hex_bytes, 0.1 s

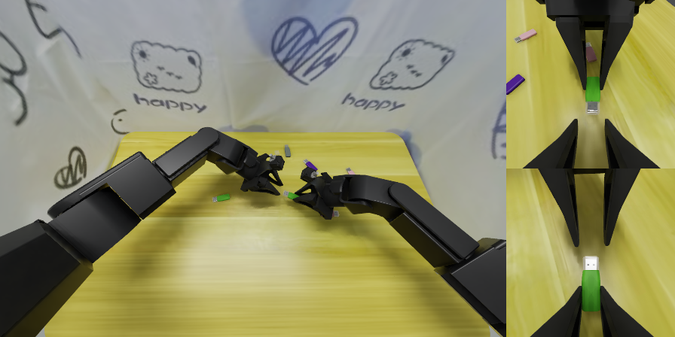R 126 531 215, -66 71 24, 35 1 94, 18. L 67 520 238, 74 62 -26, -32 0 -95, 27. Base. Camera 593, 0 87 50, 100 0 0

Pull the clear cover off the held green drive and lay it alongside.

807800801800800800FFF8118007FF80080D800B7F800800800
